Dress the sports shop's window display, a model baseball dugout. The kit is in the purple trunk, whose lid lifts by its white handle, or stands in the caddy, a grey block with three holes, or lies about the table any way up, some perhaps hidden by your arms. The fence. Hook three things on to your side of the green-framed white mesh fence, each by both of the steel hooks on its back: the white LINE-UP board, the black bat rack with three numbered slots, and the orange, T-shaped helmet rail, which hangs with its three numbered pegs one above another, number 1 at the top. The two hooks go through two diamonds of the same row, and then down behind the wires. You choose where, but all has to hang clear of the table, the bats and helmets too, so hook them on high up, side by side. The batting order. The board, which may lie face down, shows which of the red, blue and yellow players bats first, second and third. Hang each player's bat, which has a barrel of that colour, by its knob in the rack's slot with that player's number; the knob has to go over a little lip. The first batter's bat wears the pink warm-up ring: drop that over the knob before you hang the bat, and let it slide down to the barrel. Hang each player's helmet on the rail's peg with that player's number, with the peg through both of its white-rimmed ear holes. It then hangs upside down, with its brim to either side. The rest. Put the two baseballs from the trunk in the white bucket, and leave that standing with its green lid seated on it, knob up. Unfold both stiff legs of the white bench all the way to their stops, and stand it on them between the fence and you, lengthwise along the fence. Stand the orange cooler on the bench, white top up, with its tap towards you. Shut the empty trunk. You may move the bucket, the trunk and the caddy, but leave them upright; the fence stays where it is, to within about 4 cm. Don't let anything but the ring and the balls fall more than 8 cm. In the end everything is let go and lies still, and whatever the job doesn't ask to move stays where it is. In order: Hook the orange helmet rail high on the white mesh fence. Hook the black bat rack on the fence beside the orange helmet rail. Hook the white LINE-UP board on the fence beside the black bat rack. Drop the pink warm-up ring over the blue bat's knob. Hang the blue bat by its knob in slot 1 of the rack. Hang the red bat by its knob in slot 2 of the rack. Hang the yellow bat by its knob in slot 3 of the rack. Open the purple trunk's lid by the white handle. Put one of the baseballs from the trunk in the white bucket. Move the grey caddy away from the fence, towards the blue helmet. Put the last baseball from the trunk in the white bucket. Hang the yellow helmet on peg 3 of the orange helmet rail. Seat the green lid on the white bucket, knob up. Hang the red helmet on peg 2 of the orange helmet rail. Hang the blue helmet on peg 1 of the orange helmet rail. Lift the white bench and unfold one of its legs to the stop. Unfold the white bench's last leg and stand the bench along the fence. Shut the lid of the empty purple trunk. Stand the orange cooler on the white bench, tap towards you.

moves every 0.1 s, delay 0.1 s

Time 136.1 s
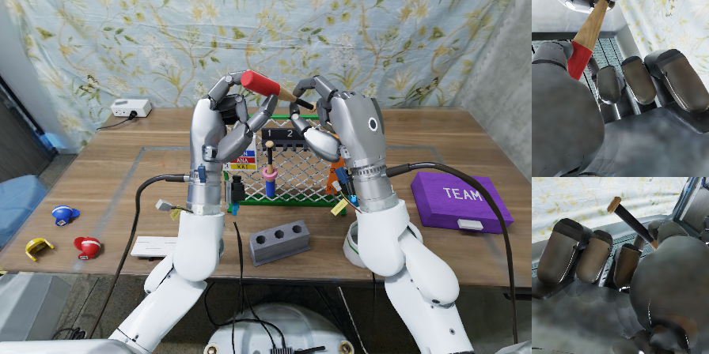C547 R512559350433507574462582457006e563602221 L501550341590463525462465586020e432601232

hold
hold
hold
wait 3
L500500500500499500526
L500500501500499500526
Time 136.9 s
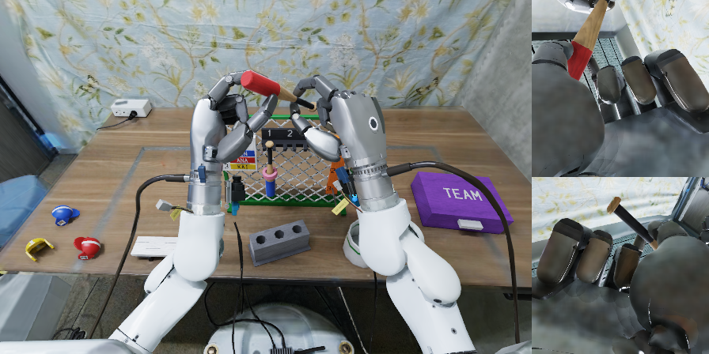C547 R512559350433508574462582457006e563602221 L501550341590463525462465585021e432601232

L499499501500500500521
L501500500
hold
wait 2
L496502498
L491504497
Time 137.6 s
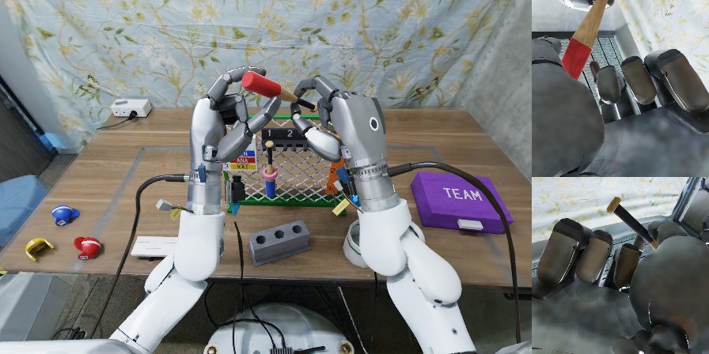C547 R513559351433508574462582457006e564602221 L501550341590463525462465585041e431600230

L476512496498499501500
L464521495496498502500
R501504499503498491496 L464535502487493506500
R504508499506497482496 L470544510479489510500
R509512499509496471496 L472547512475487511500
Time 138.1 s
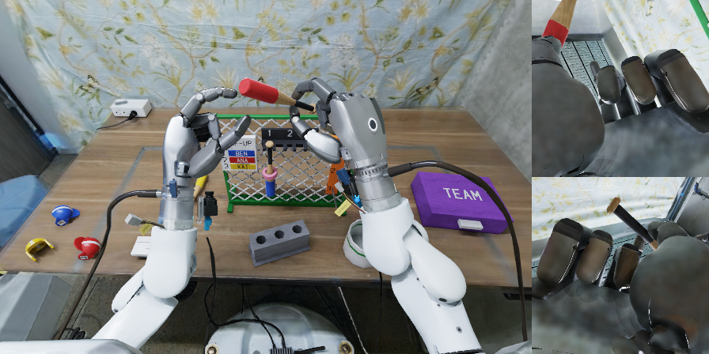C547 R512562350432513573473587459006e570602224 L487563342589476538457476587041e424595221

R511514498511495465496 L471545512475487511500
R514515498514497463496 L472545513475487511500
R514516498515498463496 L472544513476487512500
R513518496518500466496e543484509 L472543513476488511500
R513519494522502468496e534483498 L472542513476487511500
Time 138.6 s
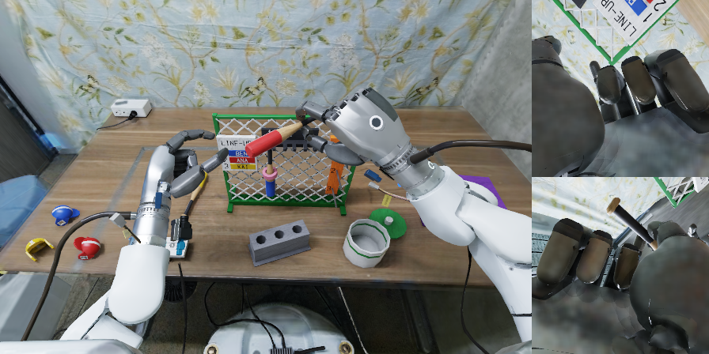C547 R517572348445535576534592481006e592598230 L473587350579516560439503579041e422589207

R511522491524504470496 L473541513477487511500
R510524489525504471496 L475540514477488510500
R505526491524503472496 L478539515478488509500
R500528494523503471496 L480536515479488509500
R490531500522502470496 L482537515478489509500
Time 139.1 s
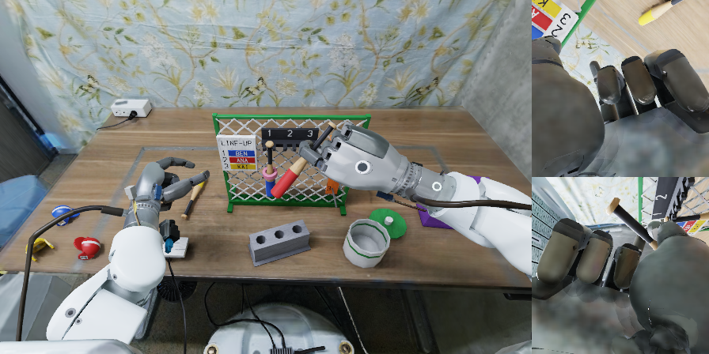C547 R522586346469521593578562512006e602592227 L458611356557556560420519558041e426593214

R482533504520501470496 L482537517478489510500
R476534508519501469496 L488526515485493507500
R473533510519501469496 L495516511490496504500
R476524506515500477496 L494516507491496504500
R480516502509499485496e519488527 L499521504490496503500
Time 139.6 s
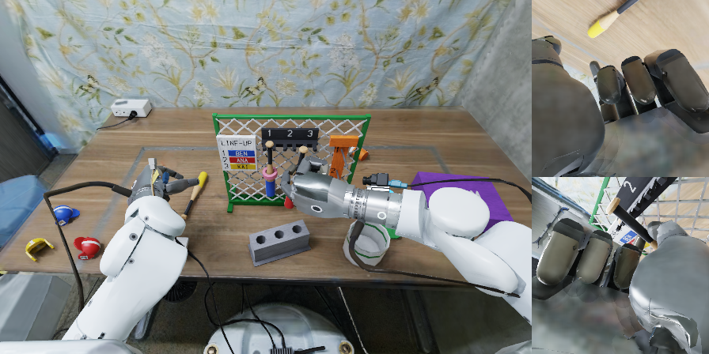C547 R514603351479502598598507520006e608588231 L448622362540576551411520540041e433601235

R488507501504499493496e521485523 L499529505487496503500
R494502500502498497496 L494532507486494504500
R498500500 L488537511482492506500e545502537
Re511490509 L484542514479490508500e542497548
Re514487512 L487537513482492507500
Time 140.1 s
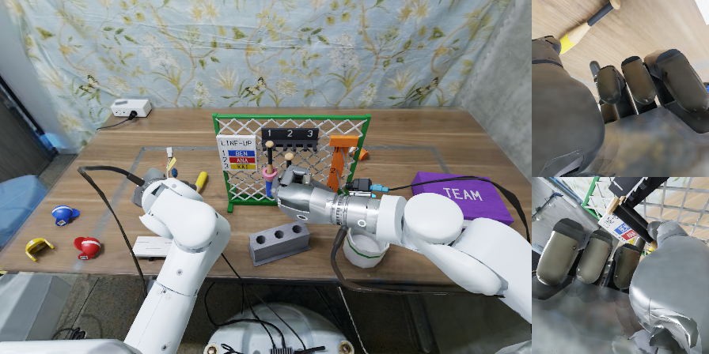C547 R511605351478499598598501522006e613585238 L442637365526591533405519523041e452604247

L490528510487494505500
L493515504493497502500e518495514
L498507502e514498503
L499503499
L499502498
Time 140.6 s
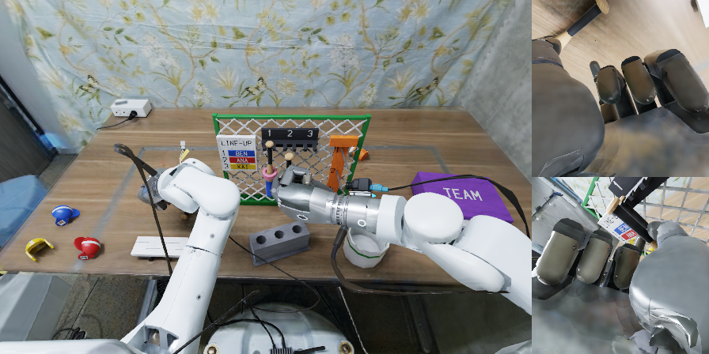C547 R511605352478499598598500522006e615583240 L440643368521595524403518516041e461602257

L501502499
L501502499
hold
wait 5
R501501511500501502496
R502502520500501503496
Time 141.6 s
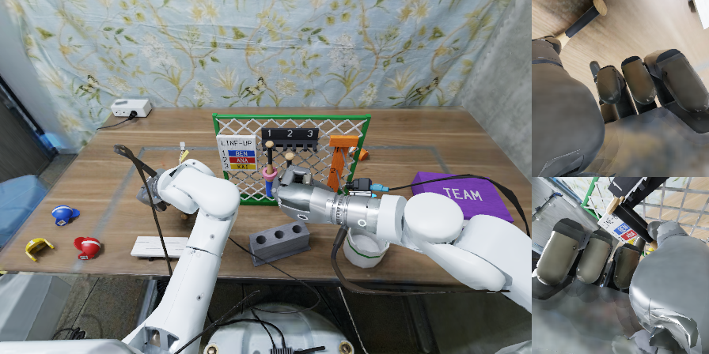C547 R511605353478499598598501522006e616582241 L440644368521595523403518516041e461602257

R502502517
R501501515e503496516
R500500514e505495517
R501500512
R500500509
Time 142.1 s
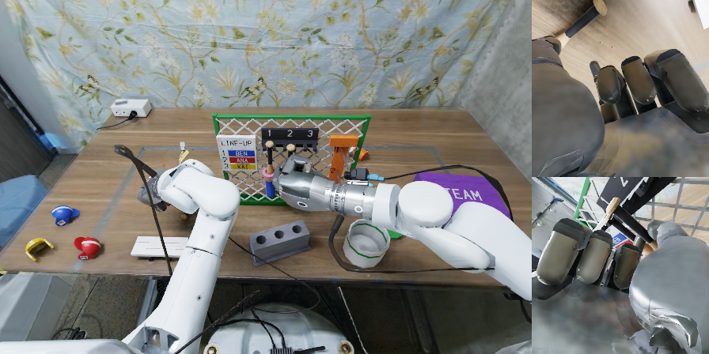C547 R512606360479498598598502521006e615583247 L440644368521595523403518516041e461602257

R500500508
R501500509e502497510
R501500509e503495510
R501500506
R501503502
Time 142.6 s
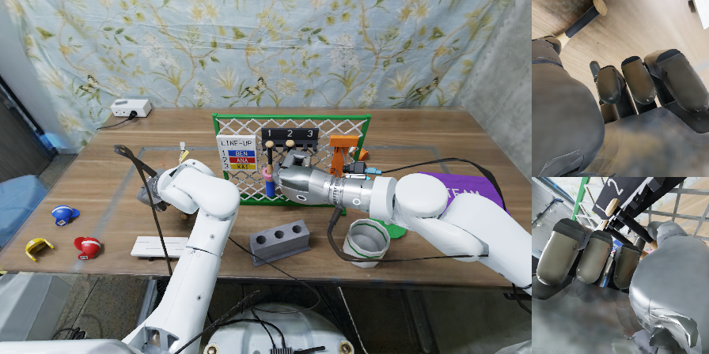C547 R512606364479499598598503521006e616582251 L440644368521595523403518516041e461602257

R500506500
R500507499
R500505499e503497502
Re503496502
hold
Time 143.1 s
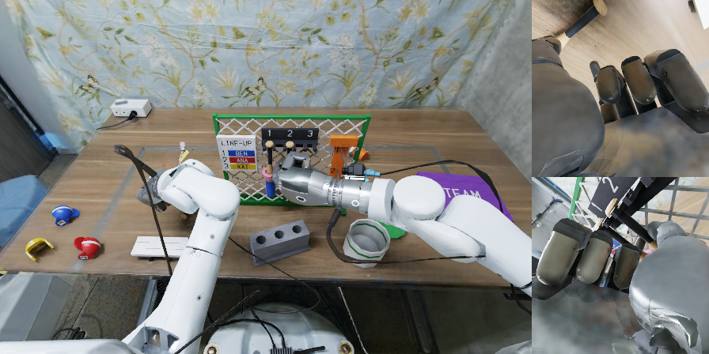C547 R512607364479498598598503521006e616582251 L440644368521595523403518516041e461602257

hold
hold
hold
R501500500500500501526 L502506502501500501475
R500500500500500501526 L503512504501500501475
R502501493500500500518 L504516504501501501490e516498495
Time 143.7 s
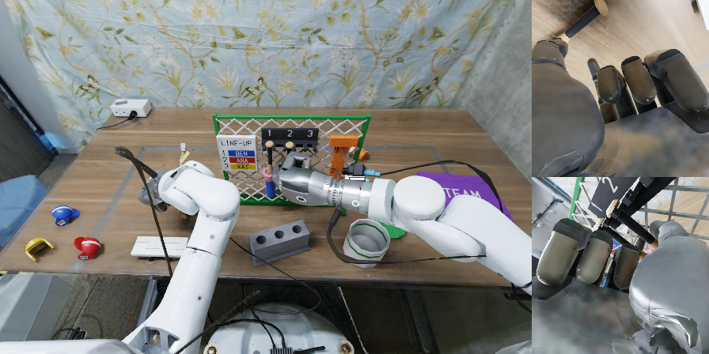C547 R512607364479498598598503521025e616581251 L440646369521595524403517516016e462602257

R503501486 L503516505e520497494
R502500488 L502512501
R501500489 L499509499
R502499490e509489497 L500506502
R502500489e509488497 L502507502e509498499
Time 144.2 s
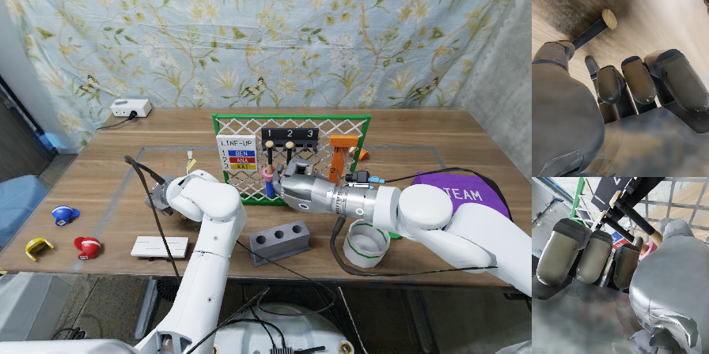C547 R513607359479498598598503521027e619579248 L441652370520595525403516517016e467601256

R501500490 L501505501e509498499
R500500490 L500505500
R501500491 L499506500
R502499492 L501505501
R502499493 L501504502
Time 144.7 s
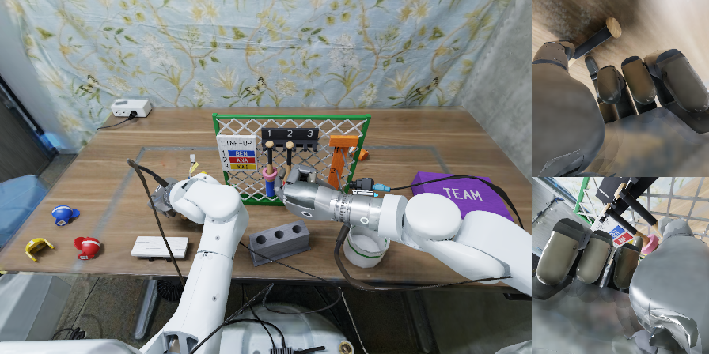C547 R514608355479498598598503521027e621576247 L442654371520595524403516517016e469600256

R501499496 L501502501
R500499498
hold
hold
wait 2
L500499501501500500483
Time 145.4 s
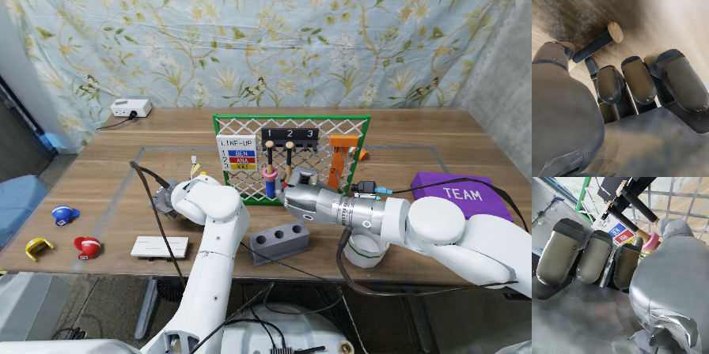C547 R514608354479498598598503521027e622575246 L442655371520595524403516517016e469600256

L500499501501500500483
hold
hold
hold
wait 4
R513501495500504503485 L500492500
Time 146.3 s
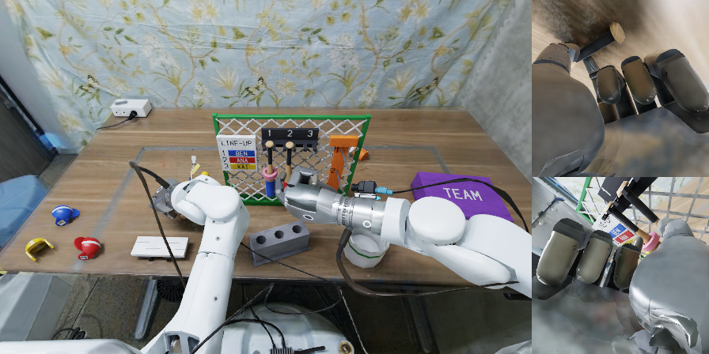C547 R514607354479498598598503521027e622574245 L442655371520595525403516517007e469600256

R525501490499507507485 L500484500
R540505482498511510493 L500466501
R551506480498513511500 L501452502
R555508477497514511500 L493450492497506508496
R556508477497515511500 L486458479494511515496
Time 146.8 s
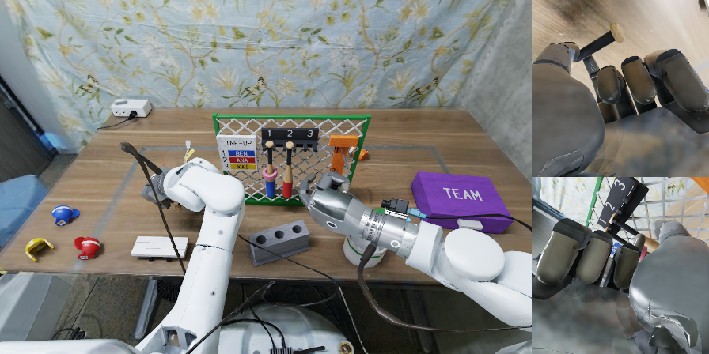C547 R533606347498497600598521503013e626566232 L440638369516596522403512519007e466601254

R556510477496515511500 L479470466490516521496
R556512479495515511500 L478474459488519525496
R556519486491516507500 L488476460493522527496
R555524491489516504500 L501477464498525526496e467499436
R552527497487515500500 L522482472504528523496e466492434
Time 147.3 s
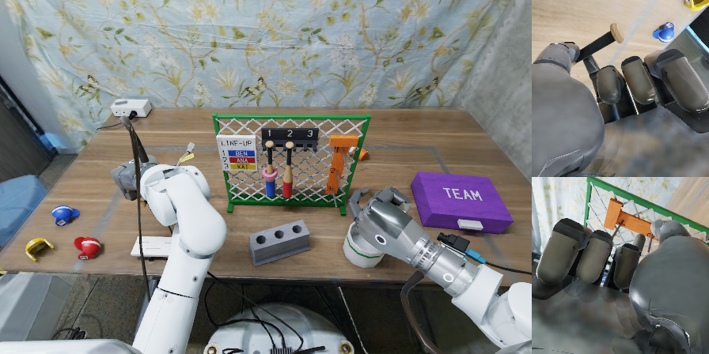C547 R560612340524510597590535474013e627558218 L432623353478597511418476551007e451602235

R550529501485515499500 L535485478508529520496
R548528503485514498500 L545489481510530518496
R547527503485514498500 L548489482511531518496
R548526500486513497500 L547490482511531517496
R548524497488511496500 L546490483511530517496
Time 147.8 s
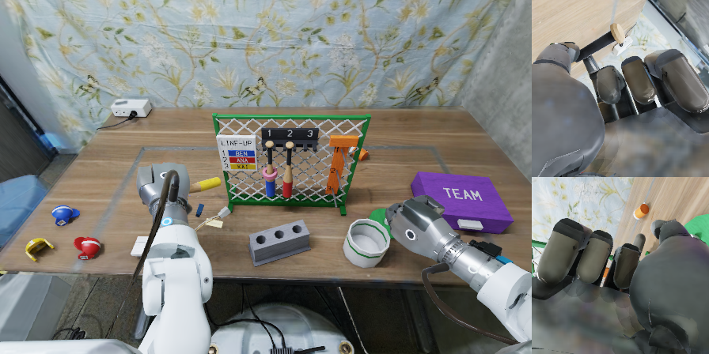C547 R584627341548533581580522443013e628552214 L452615345462580545466442574007e429594214

R550524493489510495500 L545489484511530518496
R552524490490509495500 L544489484511530518496
R552524488491509495500 L544489485512530518496
R553524487491509494500 L544488486512530518496
R553525486491509494500 L543490487511530519496
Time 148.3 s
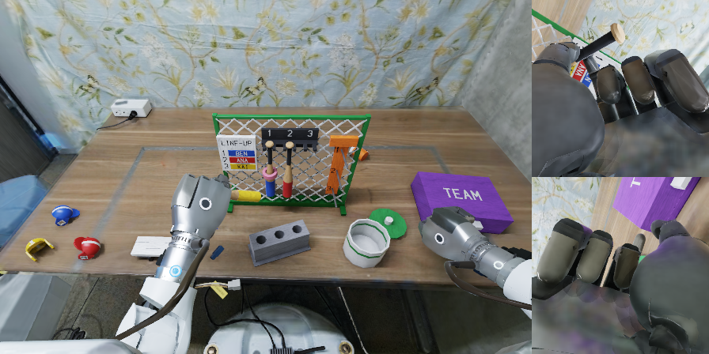C547 R608639336563542565570505429013e628550213 L475607339473556579525425561007e406582215

R553524486491509495500 L542489489511530519496
R541519489493507496500 L543489499510527523496
R530512494495504497500 L544492507509525526496
R514505498498502498500 L543494516508521529496
R506501501 L543495521508518531496
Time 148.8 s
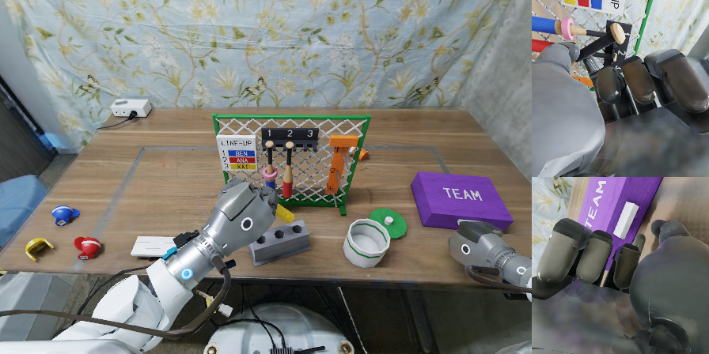C547 R626647332572544554563492423013e628549213 L497605338495538592576442528007e394575233

L541494523507515530496
L541494522506514528496
L541493522506514527496
L541494522506514527496
L532493518505511520496
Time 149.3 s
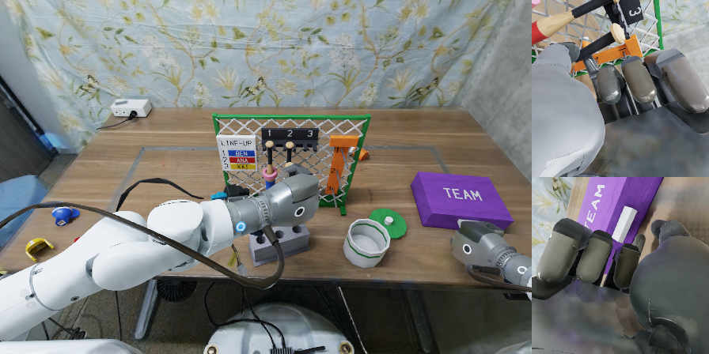C547 R626647332572544554563492423013e628549213 L515607347501531595598483505007e398580255

L523494514504508514496
L510499507502504507496
L504500503
hold
L499502501
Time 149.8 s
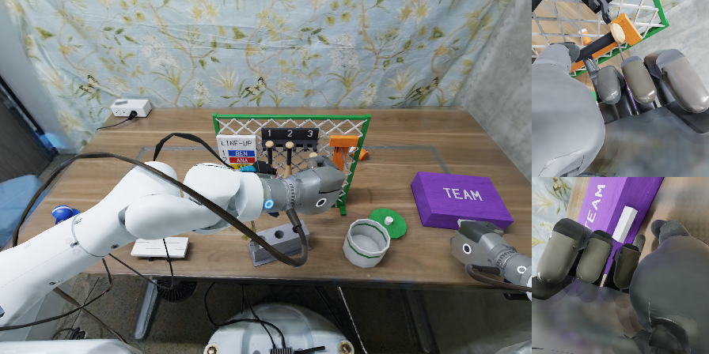C547 R626647332572544554563492423013e628549213 L522605351505527596600499495006e406583271

hold
hold
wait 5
L501501511501498496496
L501502520502498493496
L500505515501498494496
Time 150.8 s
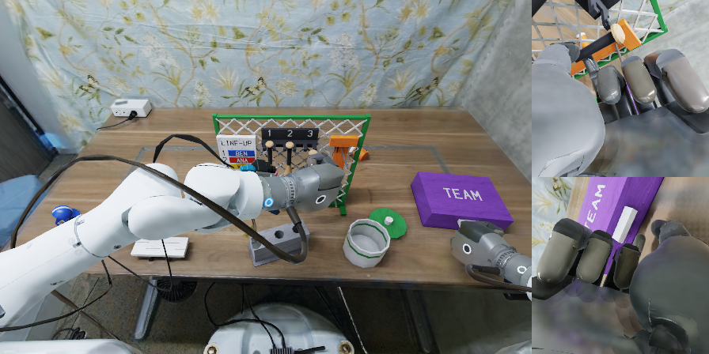C547 R626647332572544554563492423013e628549213 L523604356505525597600494496006e407583271

L500505512
L500503512
L501500510
L501498509
L501499509
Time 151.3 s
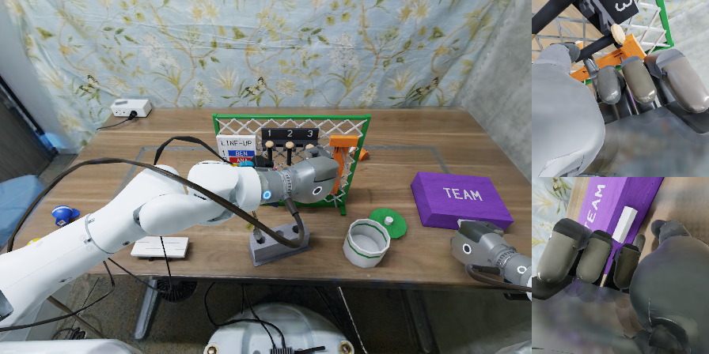C547 R626647332572544554563492423013e628549213 L522606361505525597600492497006e407583271

L501499509
L501499508
L501499505
L501502502
L501505500
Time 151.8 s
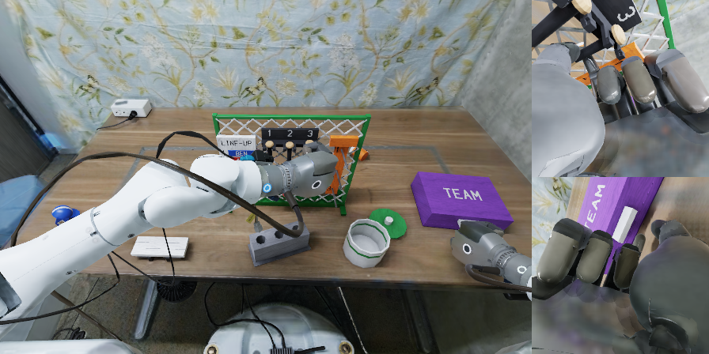C547 R626647332572544554563492423013e628549213 L523606364505525597600492497006e408583273

L501505499
L500504499
hold
hold
hold
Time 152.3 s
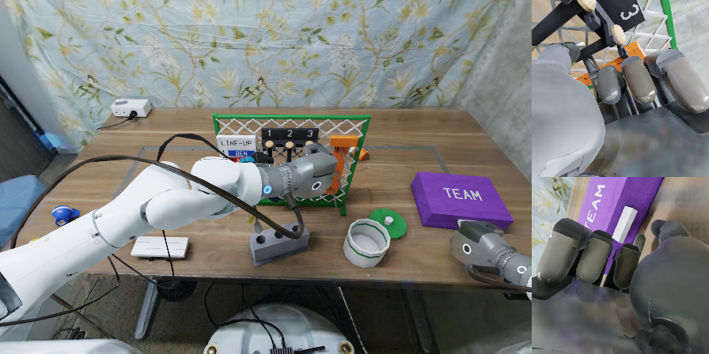C547 R626647332572544554563492423013e629550214 L523607364505524597600492497006e408584273

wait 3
R500504508 L500501499500500500526
R500508515 L500501499500500500526
R501507522 L500500495499500500518
R502505525 L499496492
R502494521 L498492477499498498500
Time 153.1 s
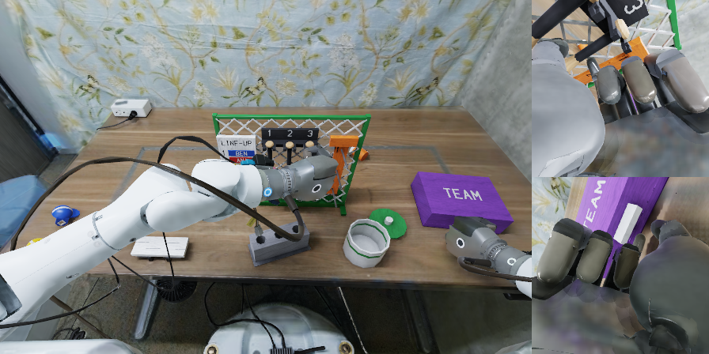C547 R626650339572544554563492423013e629552218 L523608362505526596600492497027e408585270

R502483516 L495490465498495496500
R502469513500501501500 L494500469491487488500
R502458514500500502500 L491508481485480481500
R503451520500500502500 L488513488482477478500
R504451524500500502500 L488514489482476479500
